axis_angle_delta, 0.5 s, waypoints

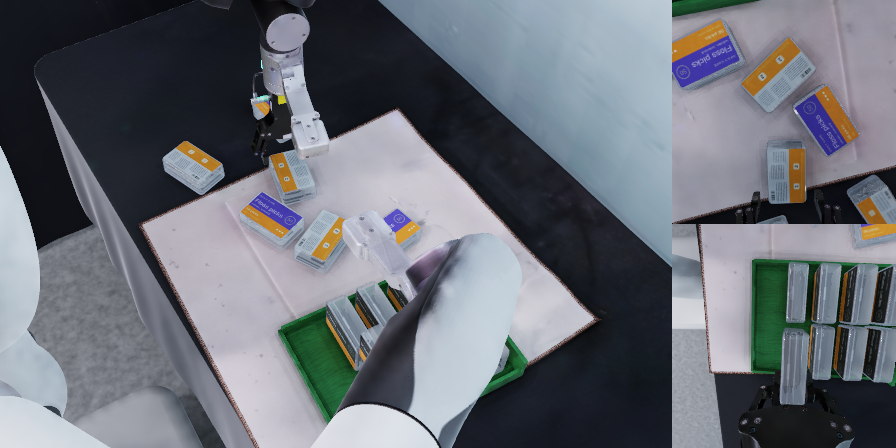R 404 -221 123, 0 26 -97, 100 -1 -1, 29. L 473 206 63, 0 0 -100, -98 18 0, 69. Camera 141 -550 932, 30 54 -79, 88 -48 0

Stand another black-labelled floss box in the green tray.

right position: 0.0 0.3 -5.0; rotation: -0.14 0.26 -0.96 0.1; gripper: 0.0
left position: -0.1 -0.1 -4.1; rotation: -0.92 0.38 0.07 0.5; gripper: 6.9
